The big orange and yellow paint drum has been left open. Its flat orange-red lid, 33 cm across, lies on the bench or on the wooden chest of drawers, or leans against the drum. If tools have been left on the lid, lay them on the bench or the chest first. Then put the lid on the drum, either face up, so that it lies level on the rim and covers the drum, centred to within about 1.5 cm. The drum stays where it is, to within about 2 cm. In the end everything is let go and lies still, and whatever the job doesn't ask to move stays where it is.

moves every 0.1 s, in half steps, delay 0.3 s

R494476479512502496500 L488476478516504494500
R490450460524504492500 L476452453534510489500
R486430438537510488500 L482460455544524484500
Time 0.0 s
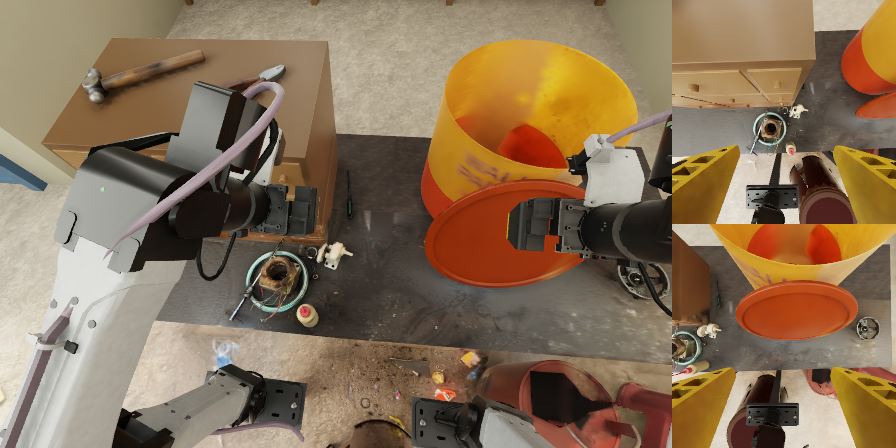C563 R570604298506589545599499489094 L470602310508587549599499486094

R486420426546516485500 L490478465547538483500
R494434426544522488500 L527540499521556483500
R499450432540526493500 L561584524498572482500
R506464444534528496500 L599556517491584470500
R510470449532528499500 L619512497491588456500
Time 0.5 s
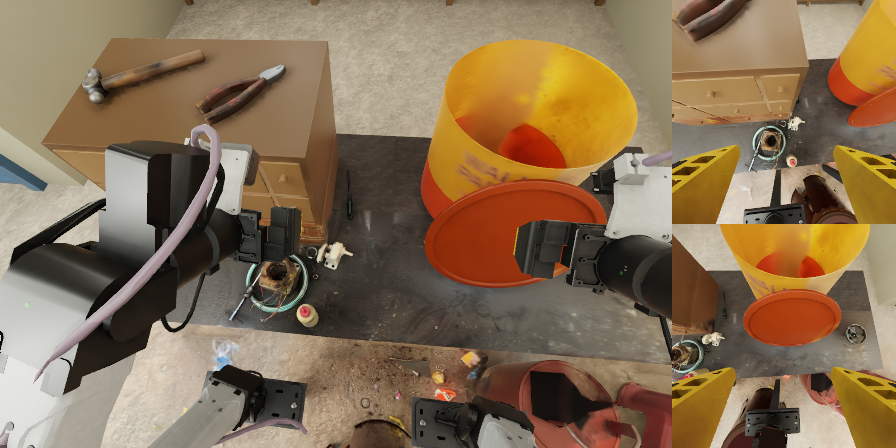C563 R567594288513578562599495485094 L466599305519572566597495477094

R515480467523528501500 L644462482493586445500
R518490481517524504500 L656436474491584441500
R522504503506520506500 L665438475492580454500
R523514515497516508500 L670450471498580467500
R517510514497512505500 L657490477517574489500
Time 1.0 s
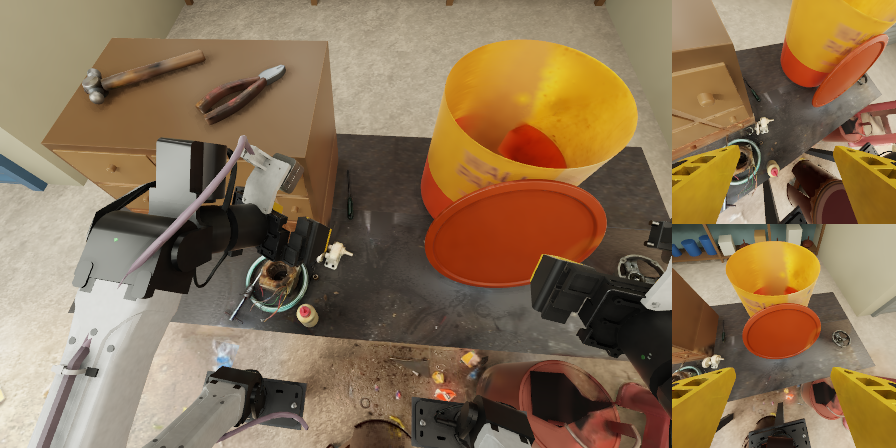C563 R567587277526561575595497470094 L483610308559570540575471441094

R515506510498508503500 L641522486534568503500
R509500504502506501500 L620552503551562510500
R506496502 L604568523562556512500
R503496502 L591576544548552500500
R503496502 L587586550526552493500
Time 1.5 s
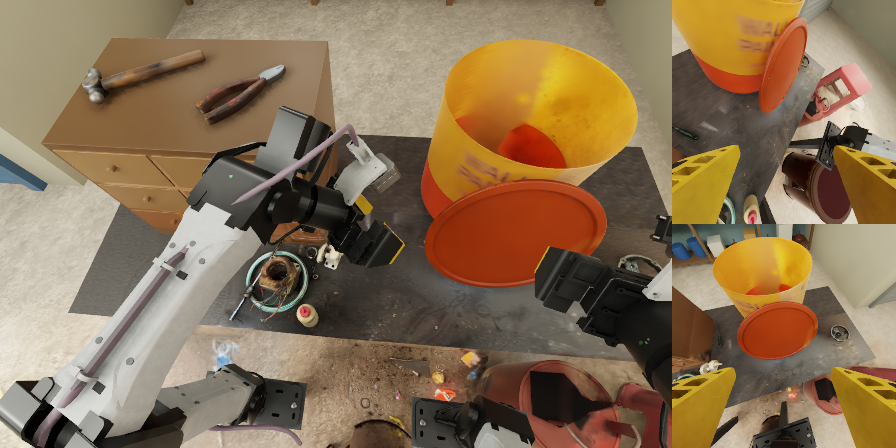C563 R570589278529563572593499464094 L515613305577564504535465413094

L577568554500546481500
L575526550487544465500
L561476538486534460500
L542456528488524461500
L527454510494516470500
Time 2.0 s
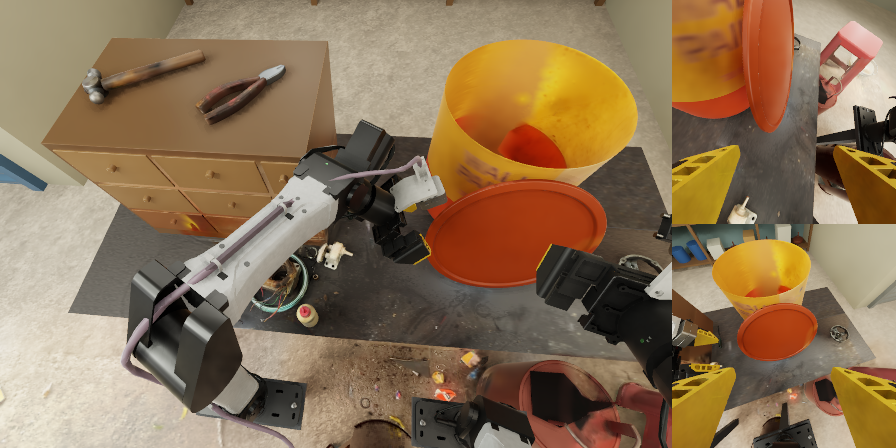C563 R570588279529562573593500463094 L532634314575565489506477403094

L517458504498510477500
L512464503501508484500
L510468507503506488500
L509472508505504489500
L506476509504504491500
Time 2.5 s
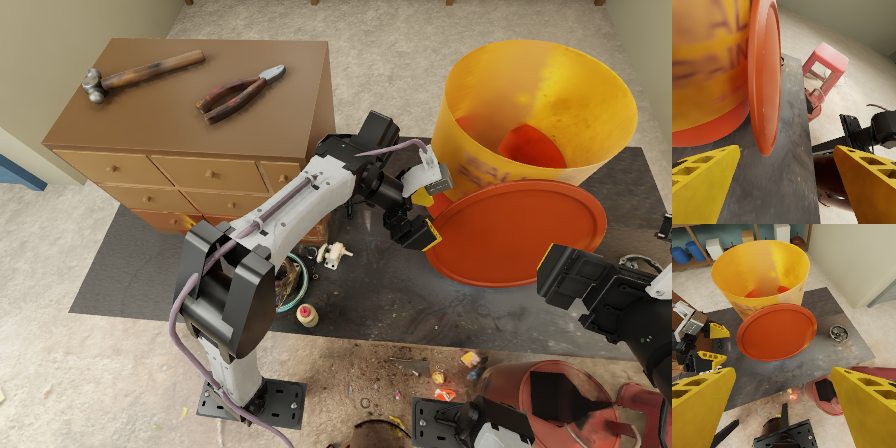C563 R571588279530562572593500462094 L538634317581553476493468405094

L504482508503502492500
L503486507503502495500
L502494501
L502498501
hold
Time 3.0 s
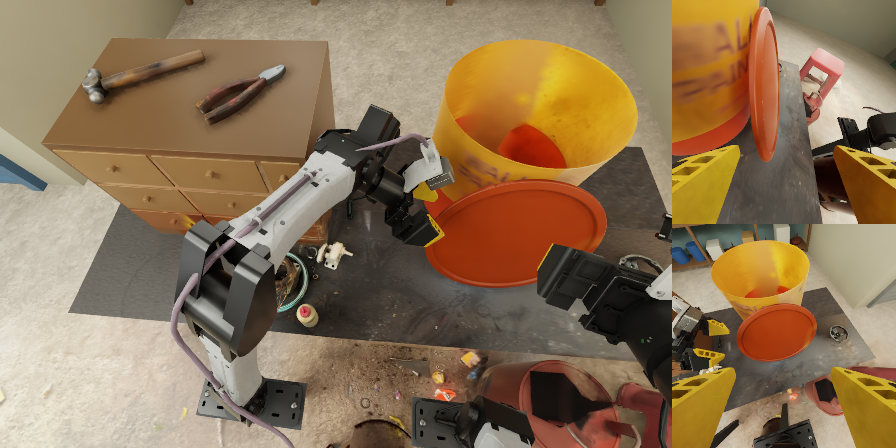C563 R571588279530562573593500462094 L539630318583550475490470405094

hold
L503504507
L507508514
L513516528500502500491
L518522538500502500491
L526526534500502500490
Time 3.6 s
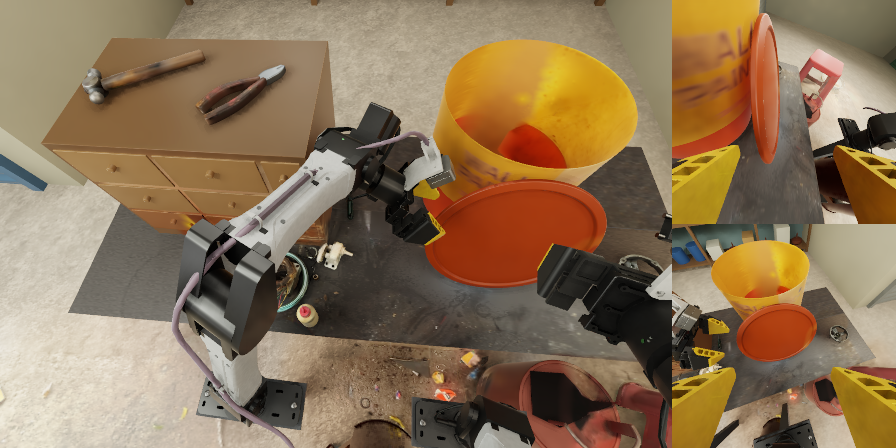C563 R571588279530562573593500462094 L540630319584549475489471405094

L532528521500502500494
L537524503500502500494
L542520492
L537516484497500501480
L532518478495500504481
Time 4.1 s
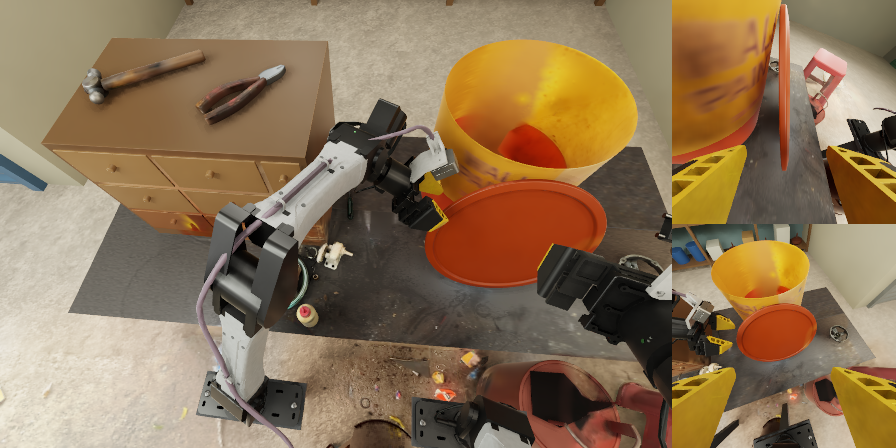C563 R571588279530562573593500462094 L544635326583549475488471405079

L518520483493498507491
L509524487493498507500
L507522490496498507500
L507522490496498507500
L505522489496498507500
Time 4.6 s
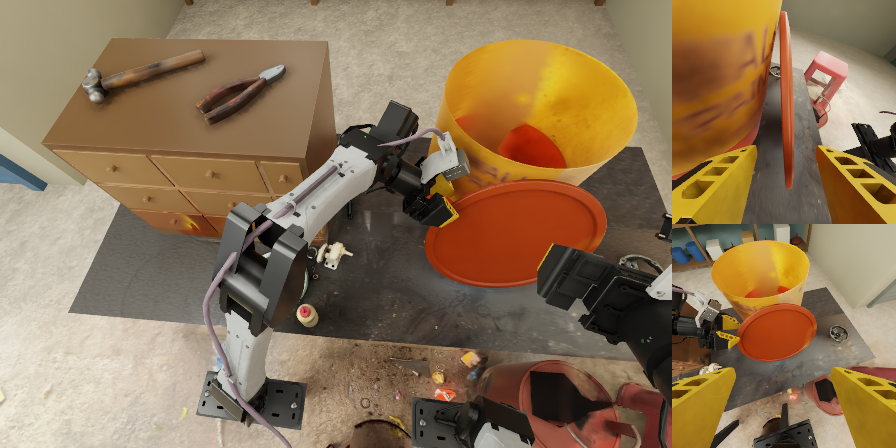C563 R571588279530562573593500462094 L549635326585547475487473405059

L505522489496498507500
L503520488496500507500
L501516491497500505500
L501510496
L498508496
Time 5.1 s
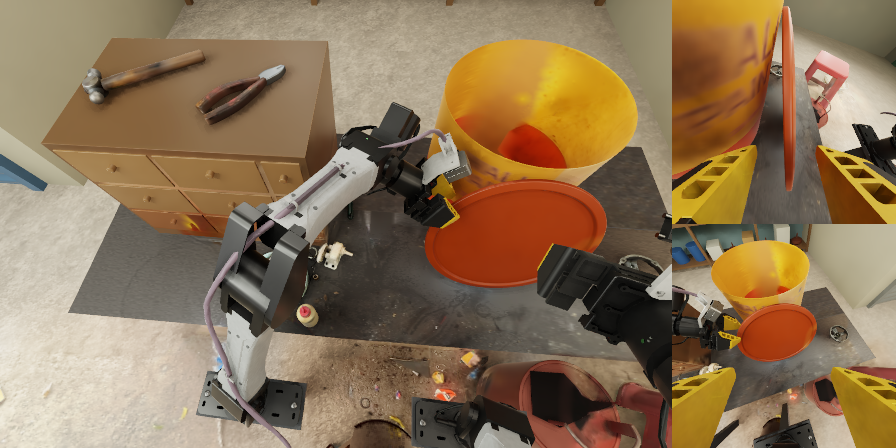C563 R571588279530562573593500462094 L550636326584548475488472405059

hold
hold
hold
hold
hold
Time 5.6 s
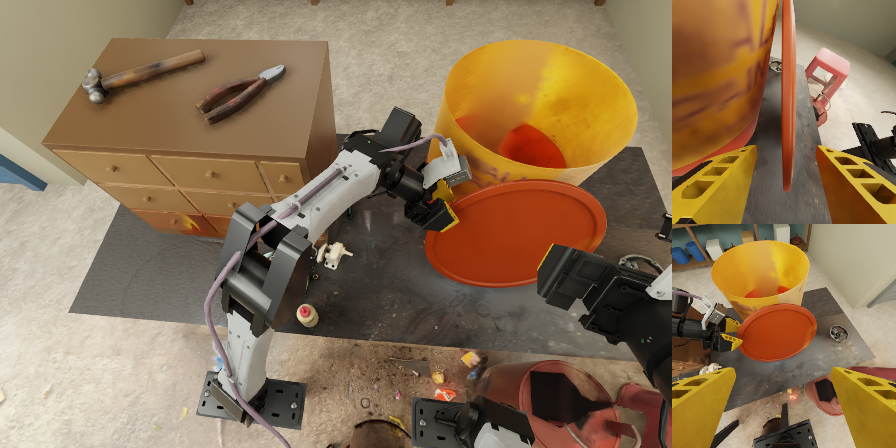C563 R571588279530562573593500462094 L550638325583549475489471405059

hold
L500498500500500500460
L500498500500500500460
L500498500500500500463
L500498500500500500481
L500498500500500500489
L499498502500500500489
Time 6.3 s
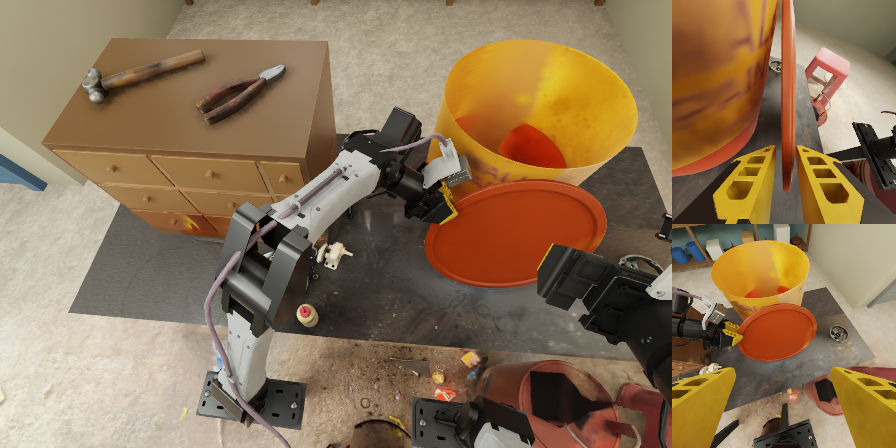C563 R571588279530562573593500462094 L550638325583549475489471405015

L499498502500500500489
L496452492508500496490
L491406482515500488490
L485354457519496486490
L481306430522492481490
L485286406510484478490
L491294394497478476490
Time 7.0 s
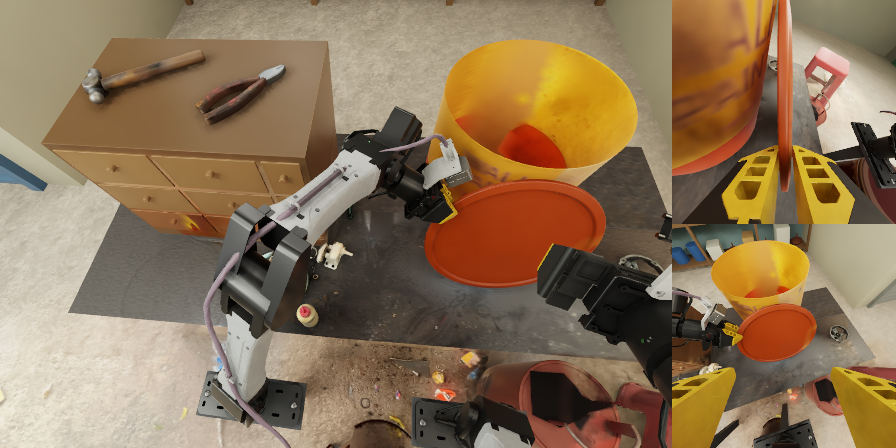C563 R571588279530562573592500462094 L549637324583551476490471405012

L493326402477468477490
L492356413461458479490
L499398447447452482490
L505426470437450482490
L511450495432450479490
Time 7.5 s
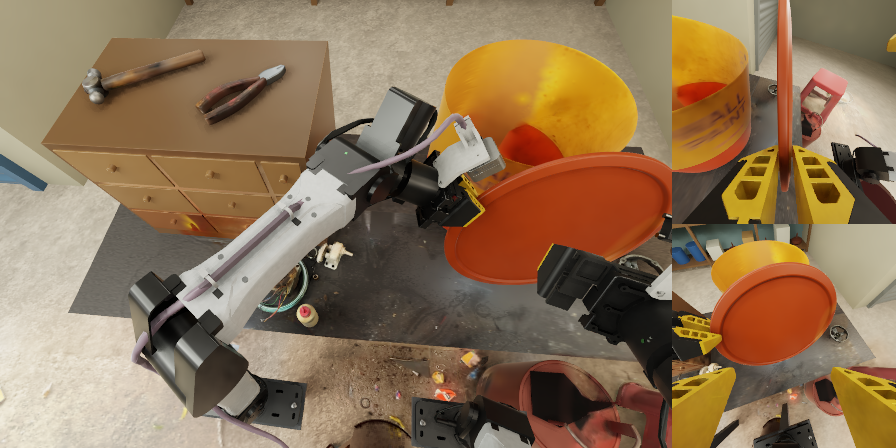C563 R571588279530562573592500462094 L548605308589543489500475403012

L512464508431452478490
L510464521433454475490
L509458530438454471490
L505448539444454465490
L502448547446454462490
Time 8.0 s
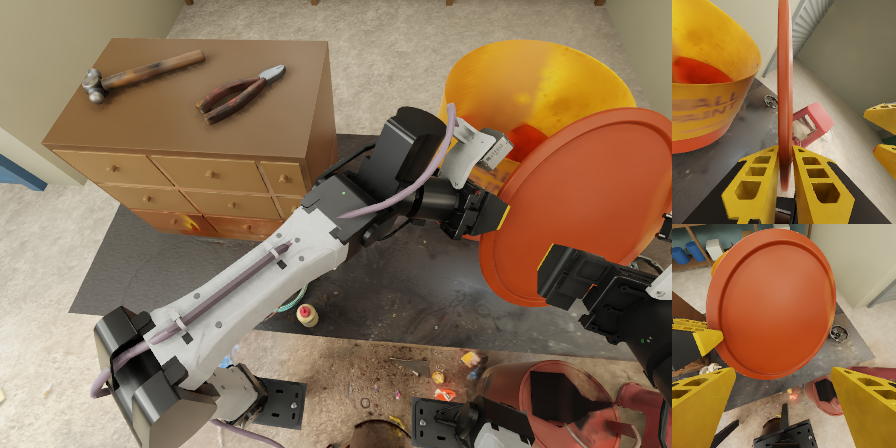C563 R571588279530562573592500462094 L553600305594533503524440423012

L497452555449454461490
L493458565452452461490
L491470575453450462490
L487480585454446460490
L480494592456442461490
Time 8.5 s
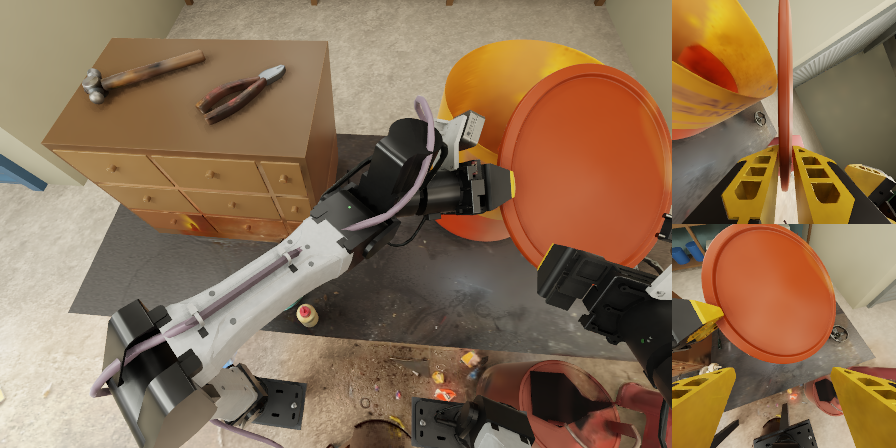C563 R571588279530562573592500462094 L555596314596518522526414455012

L473498595459440461490
L468500589465442462490
L465500582470446466490
L467494564480456472490
L470488549488464478490
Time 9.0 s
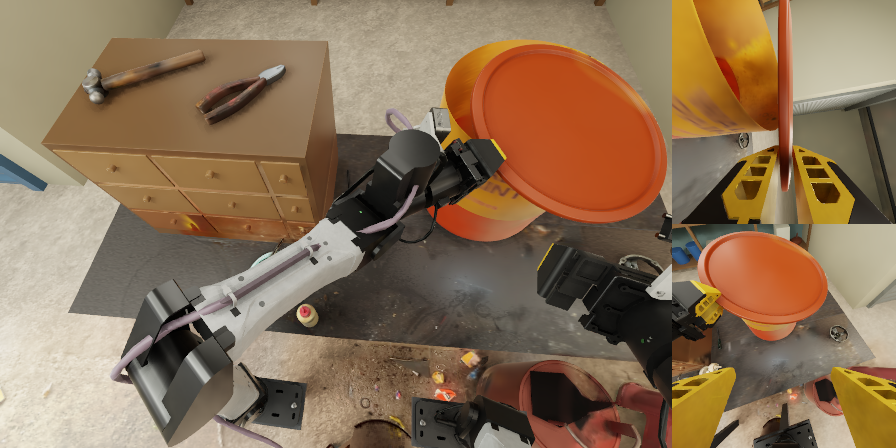C563 R571588279530562573592500462094 L555599328587508548516402488012

L473484533496474485490
L480480520501482488490
L484476513504488491490
L489472509506492492490
L490470508507494493490
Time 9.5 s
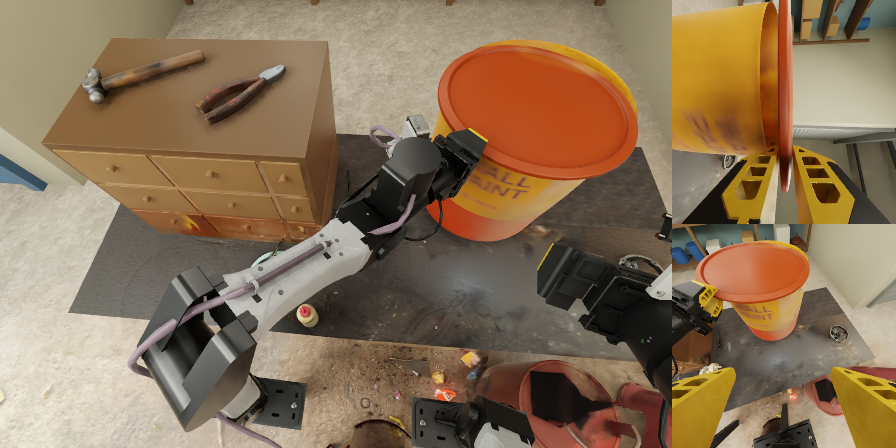C563 R571588279530562573592500462094 L552603337576507564506400504012

L490470508507494493490
L491472506506494494490
L491476506506494494490
L491478506505494496490
L491480506505496496490
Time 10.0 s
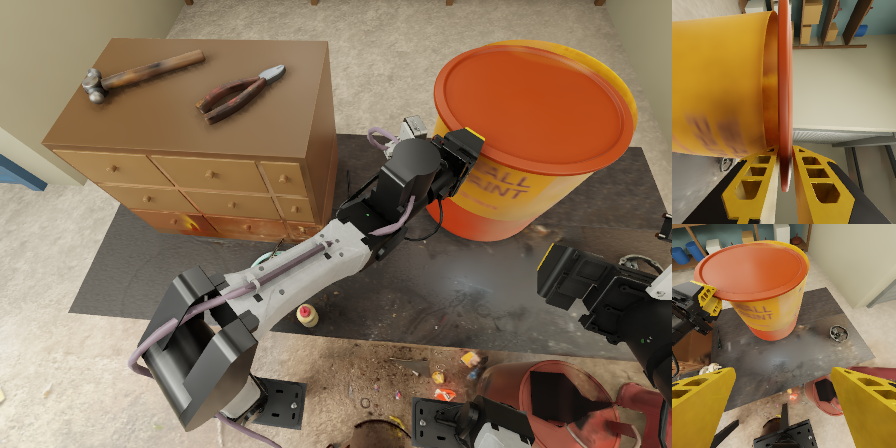C563 R571588279530562573592500462094 L551603338575506566504400505012

L492482504504496498490
L493482503504496498490
L494482501
L494484501
L497484501
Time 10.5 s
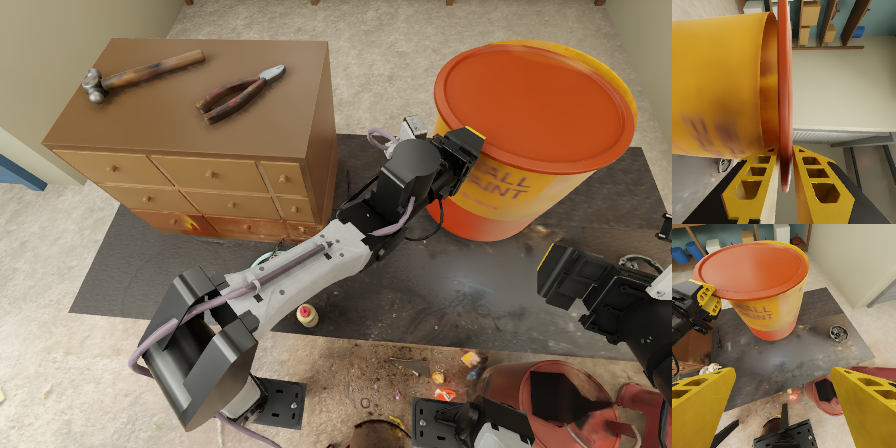C563 R571588279530562573592500462094 L551602338575505566503400504012

L496486502
L497486501
L497486501
L497486501
L497486501
L497486501
L497486501
L497486501
L497488501
L497486501
L497488501
L497488501
L497488501
L500492500
hold
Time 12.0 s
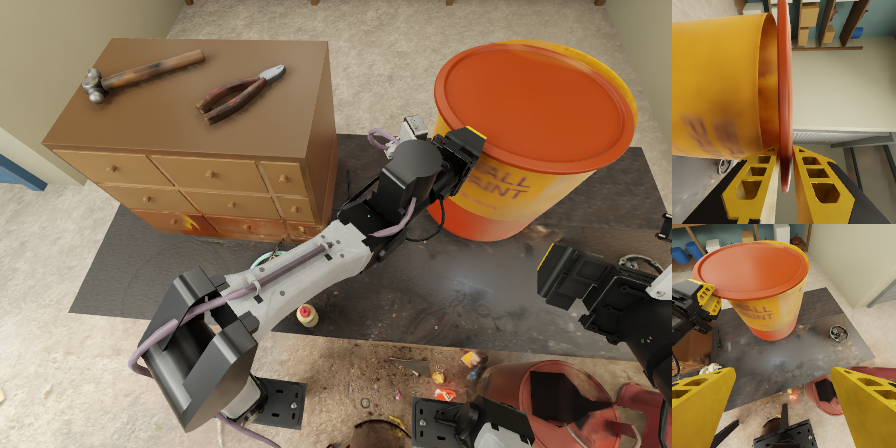C563 R571588279530562573592500462094 L551601338574505567503400503012

L508512491497508501490
L514524490495510504490
L513526492495510504490
L512526493495508504490
L509524494495506504490
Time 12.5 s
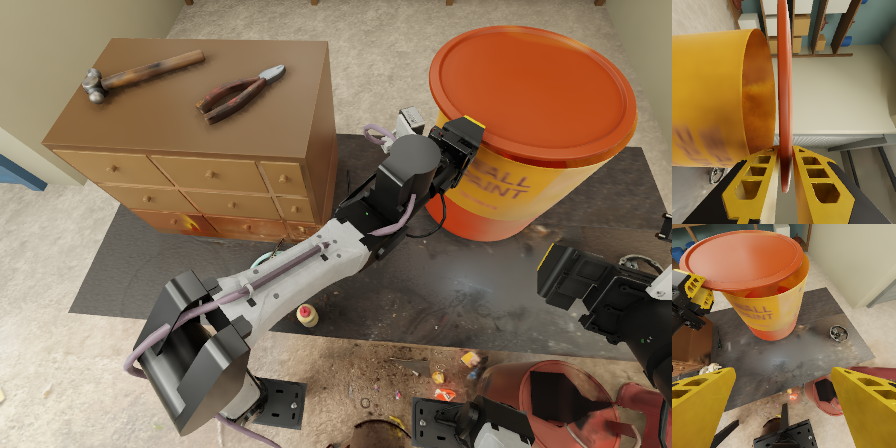C563 R571588279530562573592500462094 L549597339571501570501400500012

L507524497495504504490
L504524501495502504490
L502522501
L501522503
L501520503
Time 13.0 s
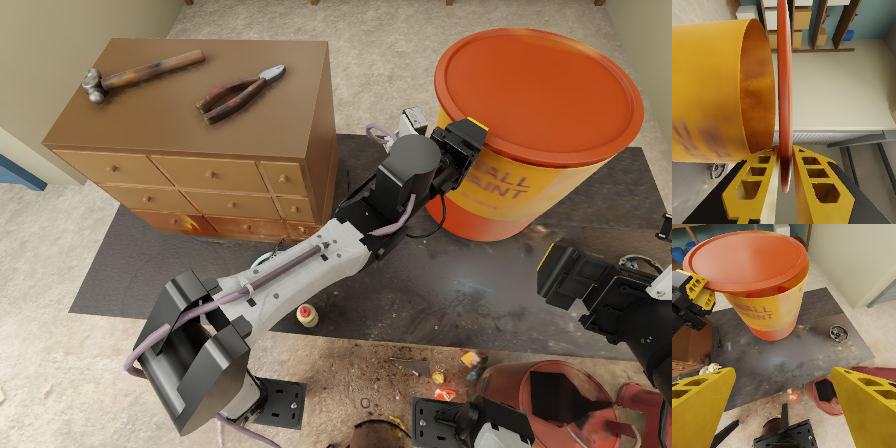C563 R571588279530562573592500462094 L550597338574501568501400500012

L501520503
L501518503
L501518503
L501516503
L501512503
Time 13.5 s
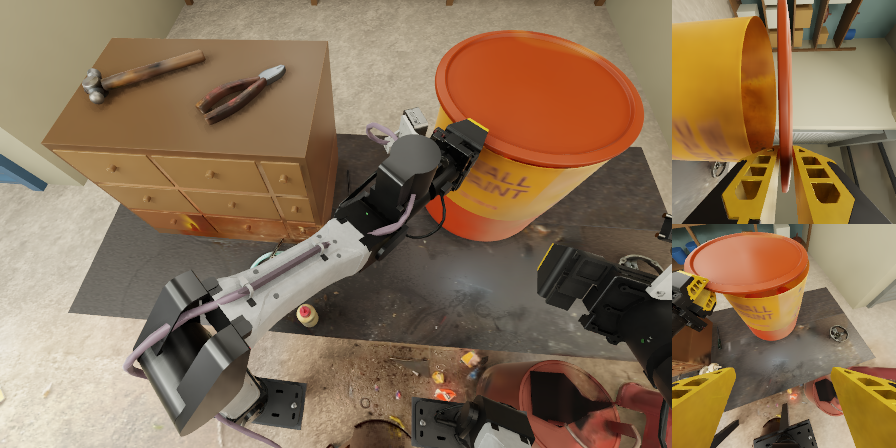C563 R571588279530562573592500462094 L551597338574502567501400501012

L501510503
L501506503
hold
hold
hold
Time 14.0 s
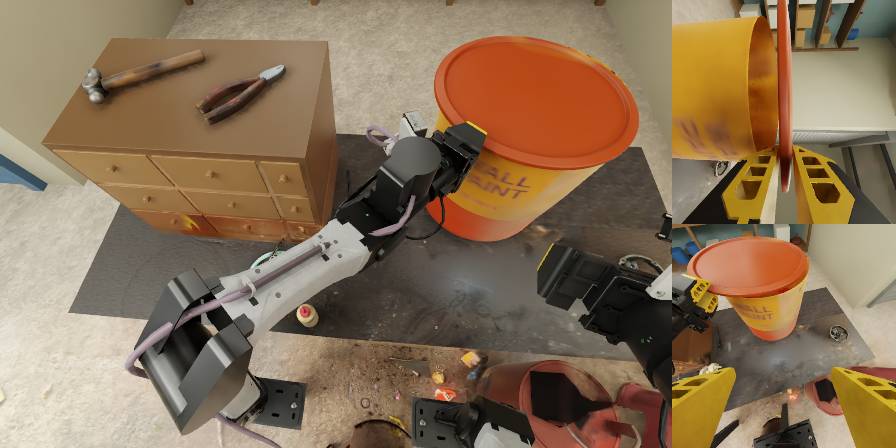C563 R571588279530562573592500462094 L551599338574503567502400502012

hold
L507498507
L514498512
L529498524500500500490
L540488534500500500490
L539496531497500501490
L532504524496500502490
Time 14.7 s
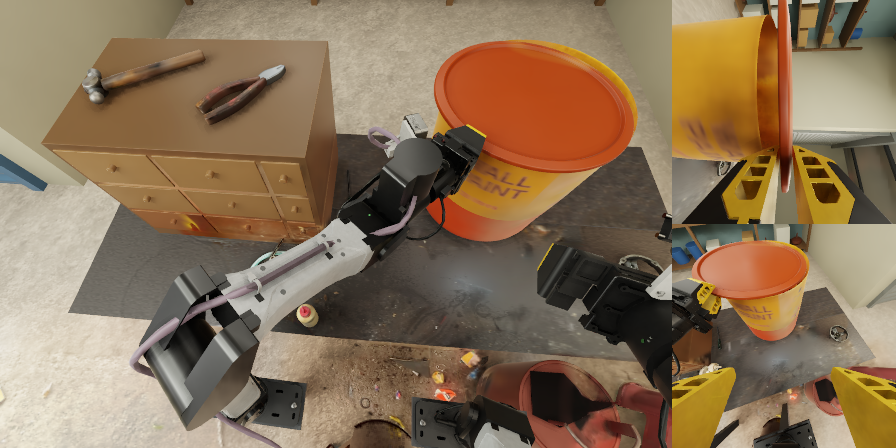C563 R571588279530562573592500462094 L552602339574505567504400503012

L520508513
L516514508495500504490
L511512505495500504490
L511512505
L511512505494500506490
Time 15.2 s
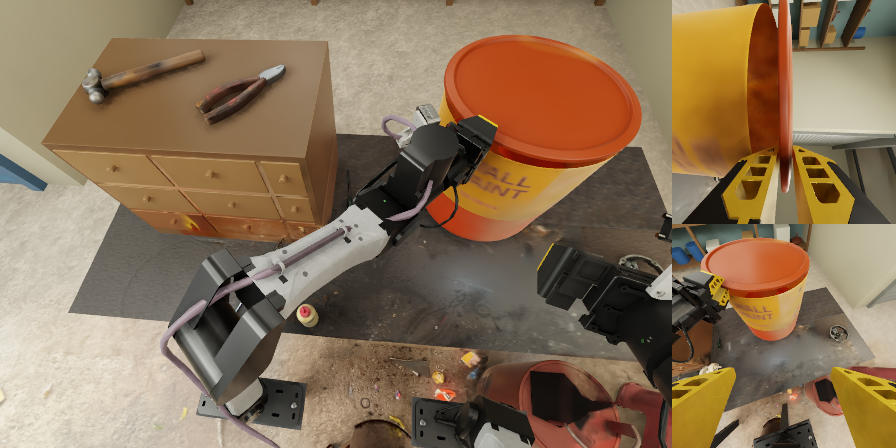C563 R571588279530562573592500462094 L557602343574506567504400504011

L511510505493500507490
L511508505491500511514
L511510505486500514511
L511508505485500516514
L511480505490500512505
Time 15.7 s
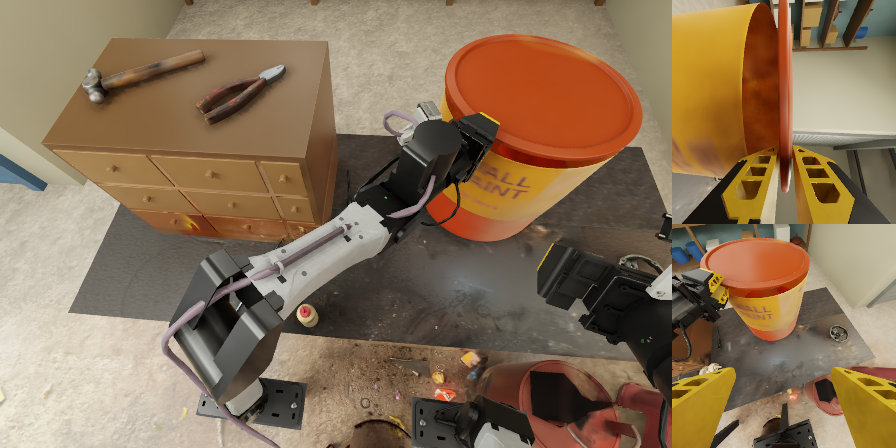C563 R571588279530562573592500462094 L557601344574508567506400505012

L511480505490500512508
L511480505490500512506
L511480505490500512508
L513482506490502512505
L513484506490502512506
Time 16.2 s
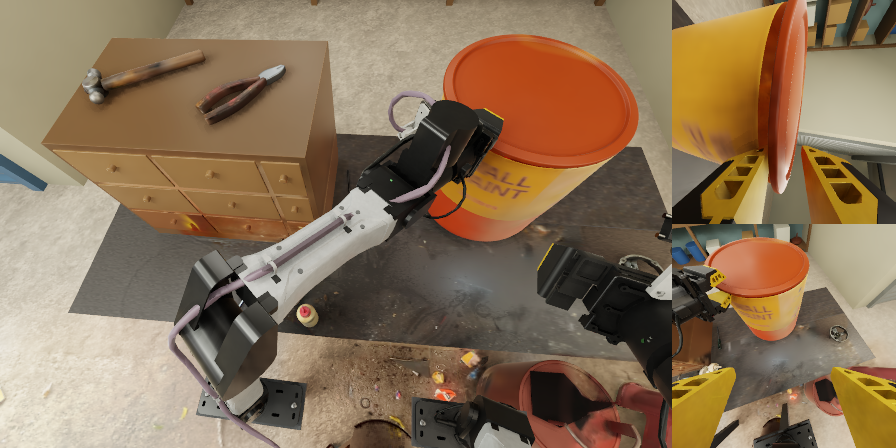C563 R571588279530562573592500462094 L557604344571527565520404518031

L513484506490502512500
L511484505490500512505
L511484505491500511500
L511486505491502511500
L511488505491502511500
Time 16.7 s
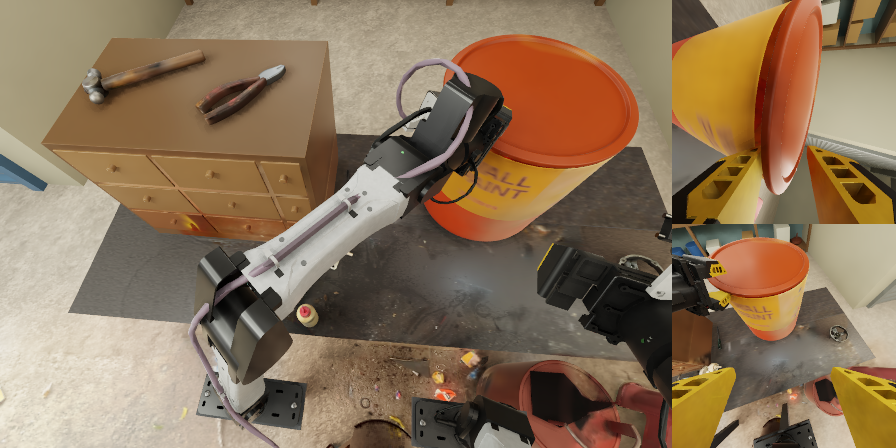C563 R571588279530562573592500462094 L558604345567543561531409529042

L509490504493502510500
L509490504494502508500
L508492503496502507500
L508492503496502507500
L509494501
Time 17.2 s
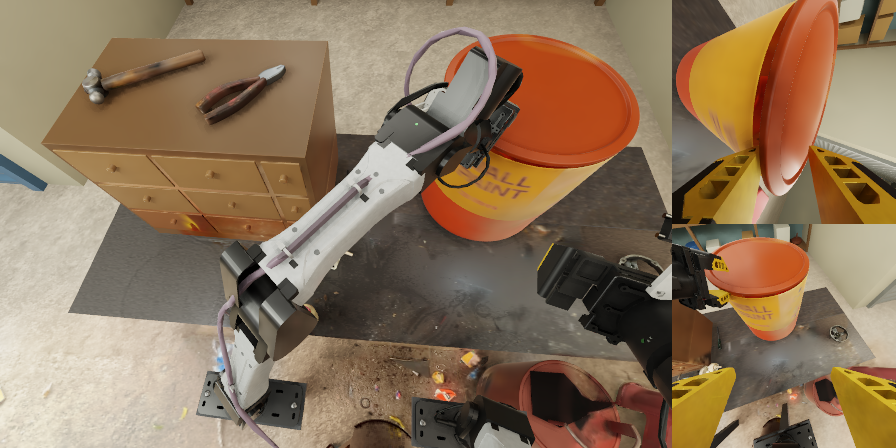C563 R571588279530562573592500462094 L559604345562555556540416537044

L508494503
L506496499
L504496498
L504496498
L504496498
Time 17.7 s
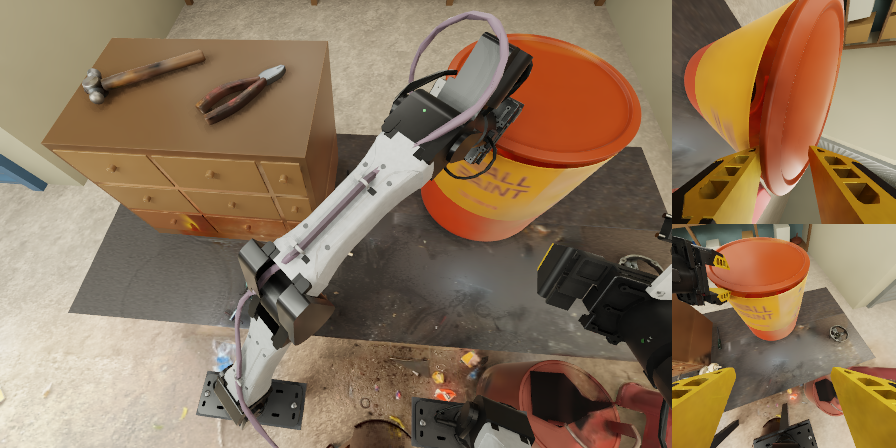C563 R571588279530562573592500462094 L559603346560559555543419540044

L499492494
L494486491
L483470479
L472450470
L453424455
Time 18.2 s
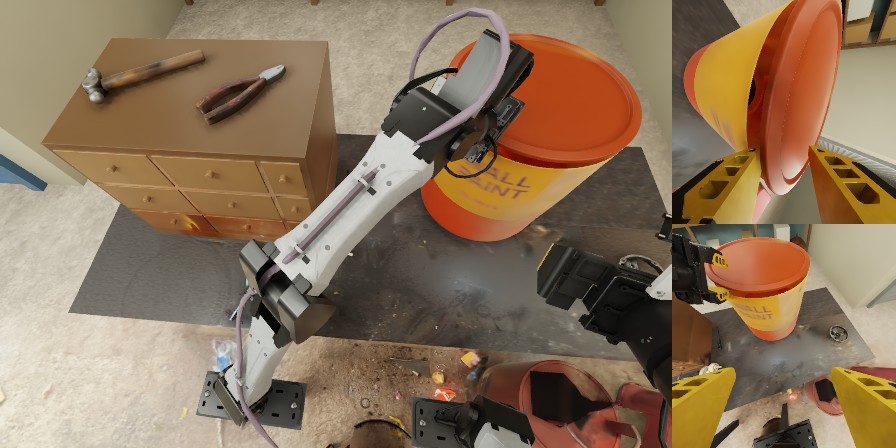C563 R571588279530562573592500462094 L559602345560559554543419540044

L437388439508502491500
L426374427510502488500
L416394420508500491500
L439466443499500502500
L468528469491500511500
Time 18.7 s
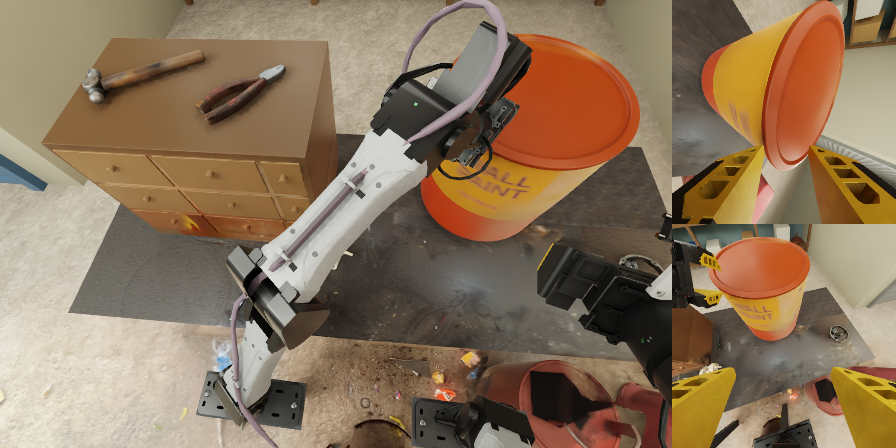C563 R571588279530562573592500462094 L553597340559561553545421541044

L489552488488500514500
L494546491491500511500
L494526494494502506500
L494522494496500507500
L496514492
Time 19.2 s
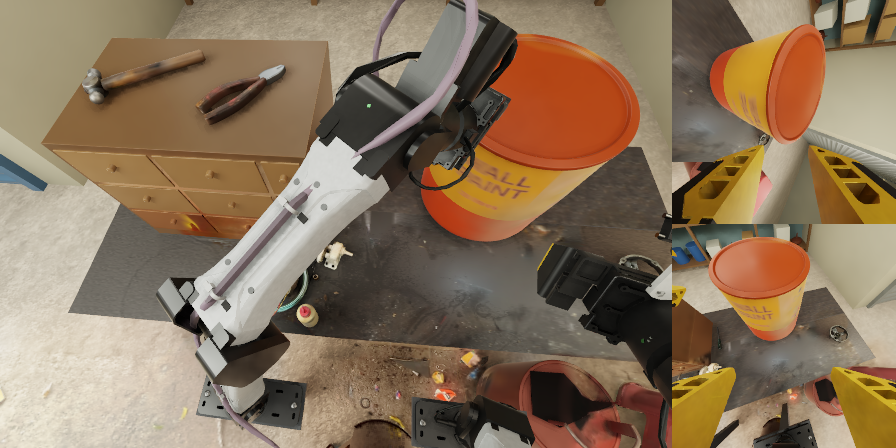C563 R571588279530562573592500462094 L545588332560559554544419540044

L494514494
L496514495
L495506497
L495498497
L495498497
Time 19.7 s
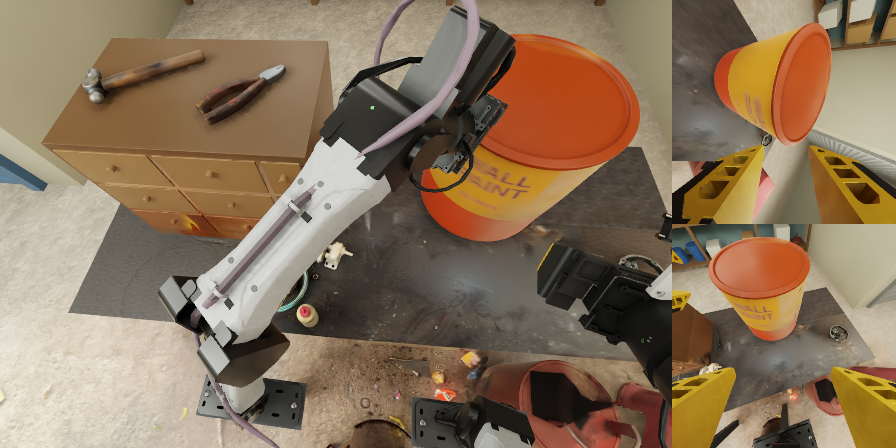C563 R571588279530562573592500462094 L545591332558561553545421542044

L497496498
L497492498
L497490498
L496488499
L496490499
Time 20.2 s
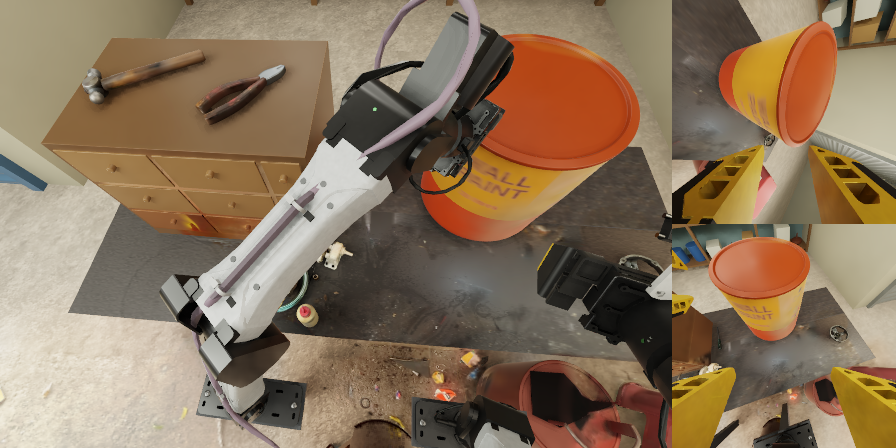C563 R571588279530562573592500462094 L544593332557563552547422542044

L498492499
L498494499
hold
hold
hold
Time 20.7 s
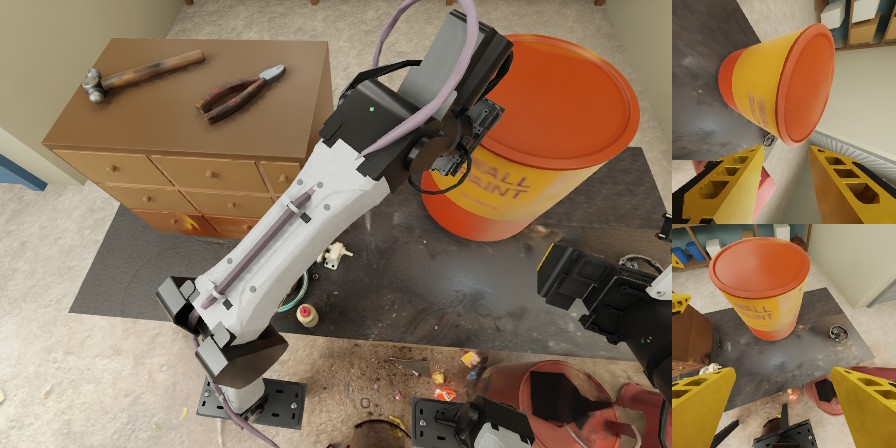C563 R571588279530562573592500462094 L544591332557562553546422542044

R502500516
R505502532
R514506574503498499492
R519512606500496500492
R521524631496494502486
R522528644496494502489
R522528649499494502485
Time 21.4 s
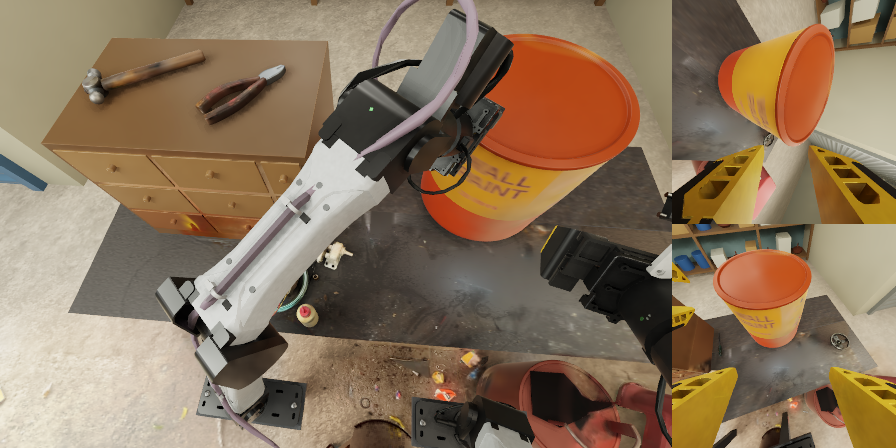C563 R572586286530558576593500463089 L544591332557562553546422542044

R519524649500494500489
R517516645503492499485
R517504648508492498490
R516502650509490497493
R513506650509490497500
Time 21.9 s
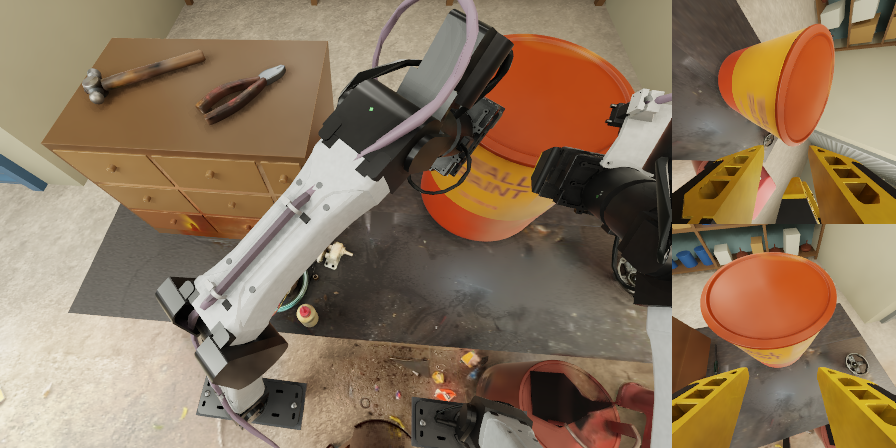C563 R578594319526560576595500468065 L544591332557562553546422542044

R509510645508490498500
R509512638506488499500
R505508619506490499500
R504504603507490500500
R498498575507492500500
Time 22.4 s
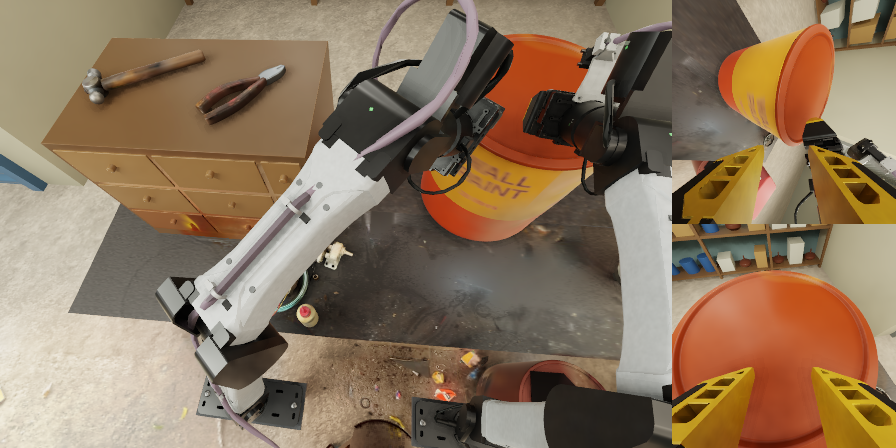C563 R585599350524557578596500470056 L544591332557562553546422542044

R494492556506492499500
R490488534506494499500
R486484522506494499500
R486486514506494499500
R486486514506494499500
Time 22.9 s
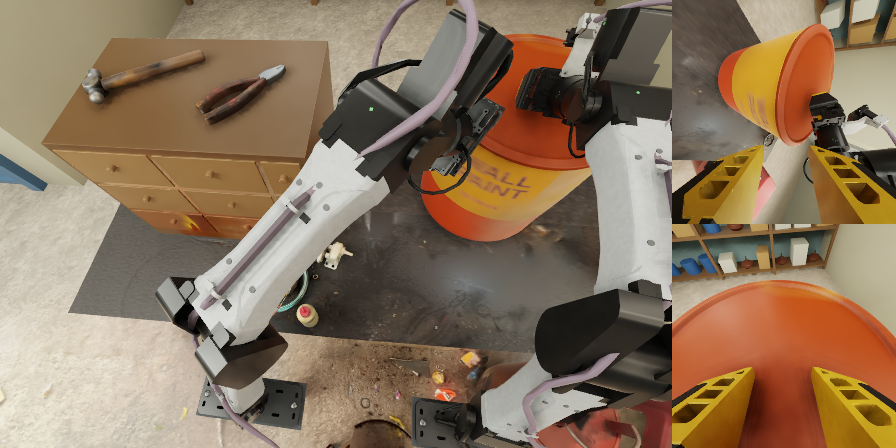C563 R588603365523556579596500472056 L544591332557562553546422542044

R484490513503494499500
R483494511503494499500
R486502510
R491514506
R494528501
